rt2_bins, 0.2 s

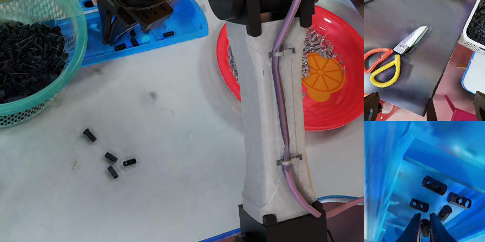R 401 -391 -1, 15 27 -95, -99 1 -15, 8. L 270 271 312, 47 0 -88, 1 -100 1, 90. Camera -16 97 765, 27 -49 -83, -74 -66 15

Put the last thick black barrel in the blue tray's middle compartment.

0 128 128 128 128 128 128 247 128 128 128 128 128 128 0
